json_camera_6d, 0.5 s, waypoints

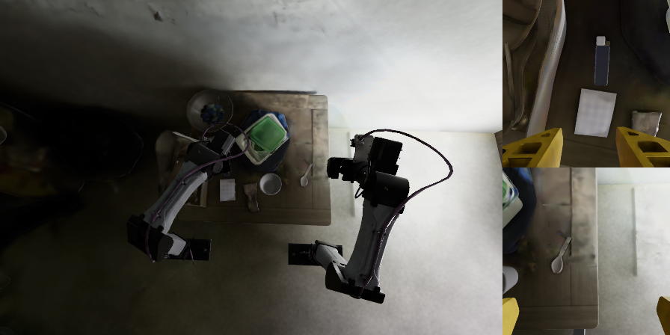R 302 -6 770, 4 -21 98, 100 4 -3, 94. L -125 -2 922, -3 7 100, 97 -22 5, 37. Camera 1050, -2 -26 -96
{"right": {"position": [0.302, -0.006, 0.770], "rotation": [0.036, -0.977, -0.212, 0.999, 0.044, -0.029], "gripper": 0.094}, "left": {"position": [-0.125, -0.002, 0.922], "rotation": [-0.221, -0.973, 0.060, 0.975, -0.219, 0.045], "gripper": 0.037}}

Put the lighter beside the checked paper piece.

{"right": {"position": [0.301, -0.006, 0.770], "rotation": [0.036, -0.977, -0.211, 0.999, 0.043, -0.029], "gripper": 0.094}, "left": {"position": [-0.124, -0.001, 0.922], "rotation": [-0.219, -0.973, 0.068, 0.975, -0.217, 0.044], "gripper": 0.038}}
